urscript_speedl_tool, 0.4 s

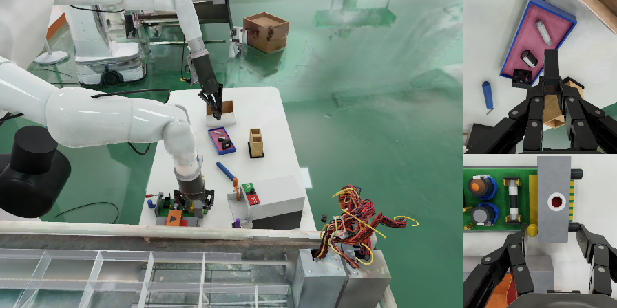R -114 838 725, 4 97 26, 100 -3 -3, 54. L -60 759 1170, 28 91 -29, 72 0 70, 14. Camera 876, -1 64 77, 100 1 0

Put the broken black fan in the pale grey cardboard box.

speedl(in_tool([0.000, 0.001, 0.000, 0.00, 0.00, 0.00]), a=5) # right
rq_move(149) # right
speedl(in_tool([0.049, 0.105, -0.019, -0.20, 0.03, -0.23]), a=5) # left
rq_move(255) # left
